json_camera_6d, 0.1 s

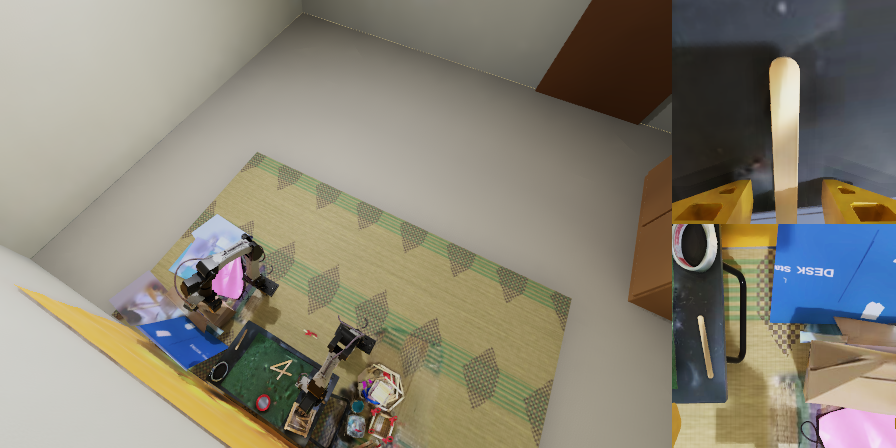R -607 374 1515, -23 80 56, -87 -43 25, 94. L -99 836 1594, -8 56 82, 55 -66 51, 29. Camera 1814, 0 -49 -87
{"right": {"position": [-0.607, 0.374, 1.515], "rotation": [-0.438, 0.428, -0.790, -0.869, -0.428, 0.250], "gripper": 0.094}, "left": {"position": [-0.099, 0.836, 1.594], "rotation": [-0.829, -0.496, 0.258, 0.554, -0.662, 0.506], "gripper": 0.029}}

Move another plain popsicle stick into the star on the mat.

{"right": {"position": [-0.607, 0.374, 1.515], "rotation": [-0.438, 0.427, -0.791, -0.869, -0.428, 0.250], "gripper": 0.094}, "left": {"position": [-0.098, 0.835, 1.598], "rotation": [-0.828, -0.499, 0.257, 0.556, -0.665, 0.499], "gripper": 0.025}}
